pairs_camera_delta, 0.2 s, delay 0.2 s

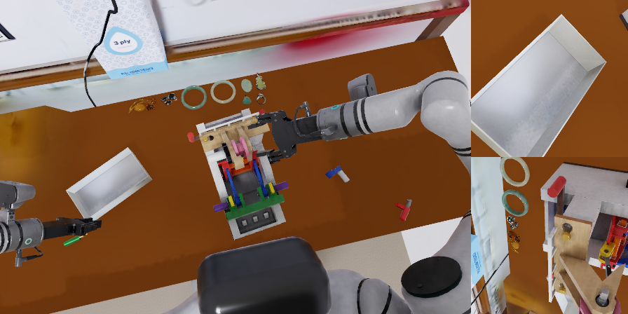R 50 -35 717, -76 15 63, 31 94 15, 52. L -337 154 853, 48 3 88, 87 10 -48, 25. Camera 975, 0 -25 -97

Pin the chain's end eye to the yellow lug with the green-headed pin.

R: grip=-1 | L: position x=-86 y=+52 z=+36 rotation rx=+12.0 ry=-6.0 rz=+33.0 grip=+1
